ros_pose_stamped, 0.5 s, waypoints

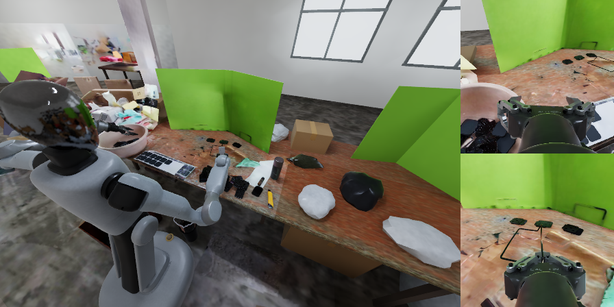R 721 -238 86, 80 36 -48, 40 -92 -1, 4. L 534 430 247, 74 -35 -57, -41 -91 3, 101. Camera -187 -651 904, 72 27 -63, 36 -93 1
right_pose: {position: {x: 0.7211, y: -0.2384, z: 0.0862}, orientation: {x: -0.841, y: -0.173, z: -0.500, w: 0.109}}
right_gripper: {position: 0.0042}
left_pose: {position: {x: 0.5336, y: 0.4305, z: 0.2474}, orientation: {x: 0.868, y: -0.178, z: 0.451, w: 0.107}}
left_gripper: {position: 0.1010}

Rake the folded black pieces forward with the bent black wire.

right_pose: {position: {x: 0.8214, y: -0.1314, z: 0.0978}, orientation: {x: -0.876, y: -0.129, z: -0.456, w: 0.094}}
right_gripper: {position: 0.0000}
